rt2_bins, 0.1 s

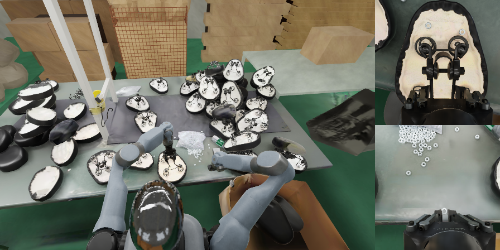R 514 -283 102, 31 3 -95, 8 -100 0, 11. L 578 16 119, -22 -7 -97, 34 -94 -1, 50. Camera -128 -61 1224, 70 -4 -71, -3 -100 2

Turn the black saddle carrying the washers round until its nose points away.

0 128 128 128 128 128 128 255 128 128 128 128 128 128 217
